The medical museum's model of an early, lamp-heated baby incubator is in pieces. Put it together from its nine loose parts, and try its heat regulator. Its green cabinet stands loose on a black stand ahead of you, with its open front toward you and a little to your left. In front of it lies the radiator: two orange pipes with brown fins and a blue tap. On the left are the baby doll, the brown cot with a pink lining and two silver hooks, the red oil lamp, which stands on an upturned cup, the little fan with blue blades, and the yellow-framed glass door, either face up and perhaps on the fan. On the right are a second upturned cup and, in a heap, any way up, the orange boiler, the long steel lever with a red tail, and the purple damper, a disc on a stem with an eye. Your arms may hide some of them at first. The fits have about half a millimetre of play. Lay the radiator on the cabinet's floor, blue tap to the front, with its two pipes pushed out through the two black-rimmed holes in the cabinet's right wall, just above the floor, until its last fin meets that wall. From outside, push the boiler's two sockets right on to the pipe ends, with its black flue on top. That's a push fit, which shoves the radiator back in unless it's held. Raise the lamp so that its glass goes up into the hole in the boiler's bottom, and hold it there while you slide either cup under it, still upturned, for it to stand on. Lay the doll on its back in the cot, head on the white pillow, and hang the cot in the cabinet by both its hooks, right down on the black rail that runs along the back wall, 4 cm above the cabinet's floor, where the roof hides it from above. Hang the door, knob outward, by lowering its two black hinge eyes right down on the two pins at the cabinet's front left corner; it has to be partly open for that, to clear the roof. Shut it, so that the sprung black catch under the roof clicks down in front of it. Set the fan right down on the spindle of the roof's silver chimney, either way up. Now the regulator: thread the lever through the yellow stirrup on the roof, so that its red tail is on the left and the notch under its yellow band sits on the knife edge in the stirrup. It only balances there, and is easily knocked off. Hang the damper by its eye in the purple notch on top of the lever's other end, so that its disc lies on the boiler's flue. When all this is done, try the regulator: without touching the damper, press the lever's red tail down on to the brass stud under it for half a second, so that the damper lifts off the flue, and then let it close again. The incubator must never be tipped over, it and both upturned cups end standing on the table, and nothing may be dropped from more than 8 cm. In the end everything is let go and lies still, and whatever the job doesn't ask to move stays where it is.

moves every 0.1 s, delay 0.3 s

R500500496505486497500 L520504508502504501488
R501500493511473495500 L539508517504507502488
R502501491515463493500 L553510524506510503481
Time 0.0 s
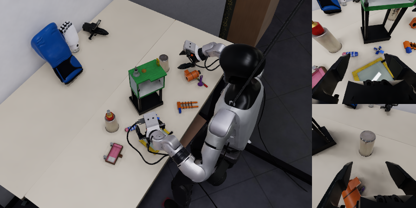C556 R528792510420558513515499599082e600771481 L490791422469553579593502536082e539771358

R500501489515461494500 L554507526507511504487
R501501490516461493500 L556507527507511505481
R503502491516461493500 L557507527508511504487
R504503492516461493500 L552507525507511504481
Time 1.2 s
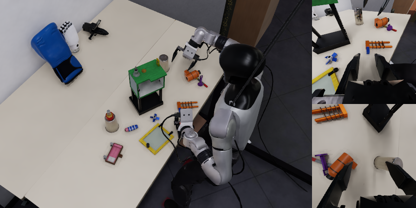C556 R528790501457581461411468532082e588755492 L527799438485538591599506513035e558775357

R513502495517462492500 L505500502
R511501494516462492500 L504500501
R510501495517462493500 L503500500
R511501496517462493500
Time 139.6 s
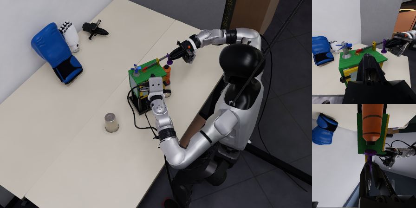C556 R515750475414518452549500413009e599739495 L496746451484500599599499516000e518748362

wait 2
R500500500
R499500499
hold
R498500499
R498500499
R497500498
R498500499
hold
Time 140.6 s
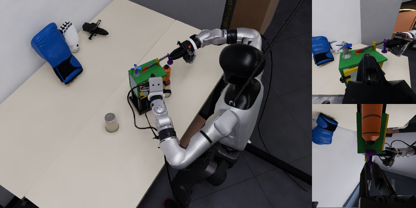C556 R515750475414518451549500413009e599739494 L496746451484500599599499516000e518748362

hold
hold
R499501500
R498501499
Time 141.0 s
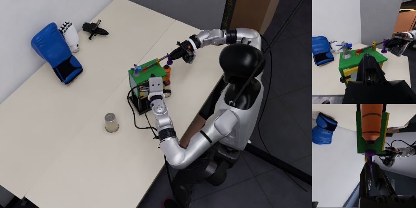C556 R514750475414518451549500413009e599739495 L496746451484500599599499516000e518748362

R498502499
R498502499
R498502500
R498501500
hold
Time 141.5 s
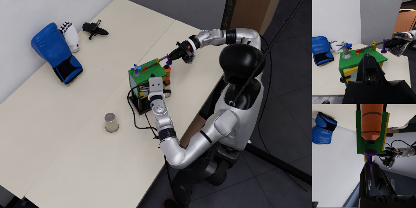C556 R514750474415518451550500413009e598739495 L496746451484500599599499516000e518748362

hold
hold
hold
R499501499
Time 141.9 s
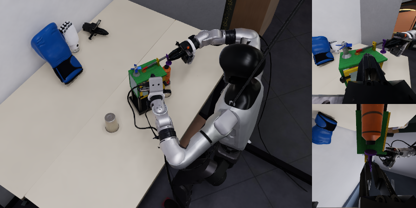C556 R513750474415518451550500413009e598740495 L496746451484500599599499516000e518748362

R498501499
R498502499499501502492
R499503499497501504492
R499503499496501507492
R499503499496500507492
R499503500496500507492
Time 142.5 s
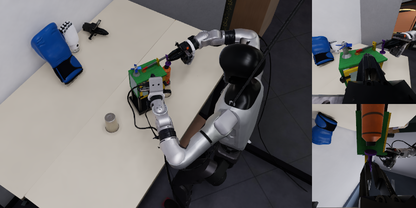C556 R513751474414517452549500413009e597741495 L496746451484500599599499516000e518748362

R500503500496501507492e498504500
R500503499495501507492e498504500
R500504500495501507492
R500502500496501505492
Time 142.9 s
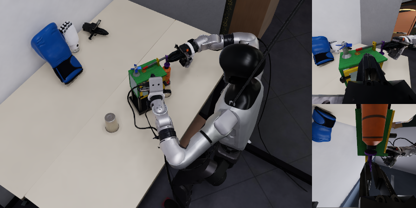C556 R512752474413508452548499413009e597744494 L496746451484500599599499516000e518748362

hold
R501501500500500500520
R501501500500499500520
R501501499500499500516
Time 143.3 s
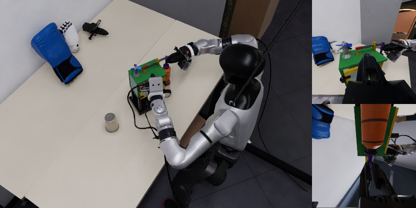C556 R512753473412499452548498412009e596746494 L496746451484500599599499516000e518748362

hold
hold
hold
hold
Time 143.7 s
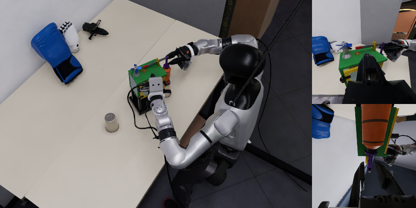C556 R512753474412499452548499412027e596746494 L496746451484500599599499516000e518748362

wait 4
R505500503499500500508 L496495507494499500500
R510500505500500500508 L493489513487497499500
R514500509500501500512 L490490516481495496500
R514497510500501501508 L489499514479495493500
R510495507500501502505 L492507508485496494500
R509496507500500502508 L491510506487496494500
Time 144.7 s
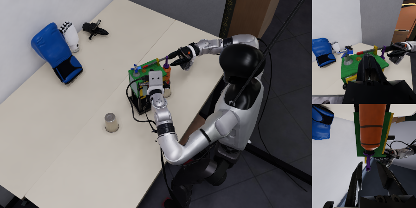C556 R514754474412500452548498412036e598746494 L495741455483506598598503517000e515744365

R510497507500500501508 L491508506489496496500
R510498509500501501505e506490500 L492504508489497496500
R508498508 L492506505490497497500
R505500505 L495505503494498497500
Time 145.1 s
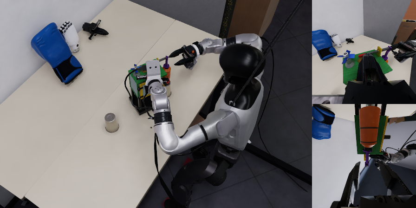C556 R519755476413500451549498413047e601744494 L493741458480524595598501521000e511739372

R503501504 L495505503495498498500
R501500504 L495504504494498498500
R501500504 L495504506493498498500
R500500504 L494505505493498498500
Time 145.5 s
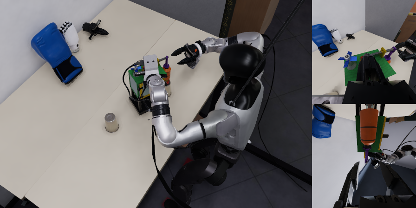C556 R521754477413498451549499413049e602742494 L490742460478533592597501523000e510736377

R500500504 L496504503495498498500
R500501503 L497502501
hold
hold
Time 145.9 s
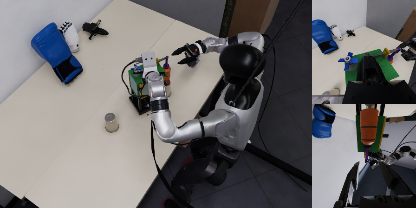C556 R521754478413499452548499413049e603742494 L489743462477540589597501525000e509734380

L501498501
L501498501
L501498501e499504503
Le499504502
hold
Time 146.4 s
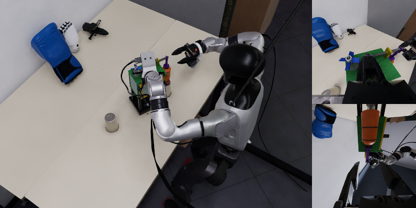C556 R521754478412499452548499412049e603742494 L488744462476542588597501526000e509734381

L497499499
hold
hold
hold
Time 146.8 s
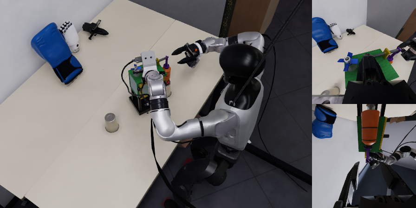C556 R521754478412499452548499412049e603742494 L489743462477542588597500526000e509734382

hold
hold
hold
hold
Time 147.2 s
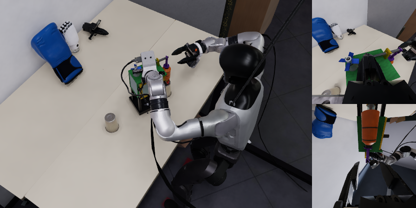C556 R521754478412499452548499412049e603742494 L488743462476542588597501526000e509734382

L500504500
L500506499
L500507500
L501505500
L500505500
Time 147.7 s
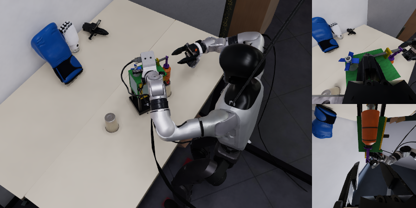C556 R521754478412499452548499412049e603742494 L488744462476542587596500526000e509735382

L500506500
L499506500
L500507499
L501505500
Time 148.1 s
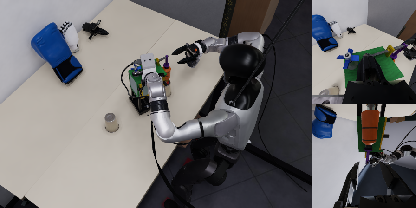C556 R521754478412499452548499412049e603742494 L488747462476542587596500527000e509736381

L501503499
L501503499
L501503499
L501503499
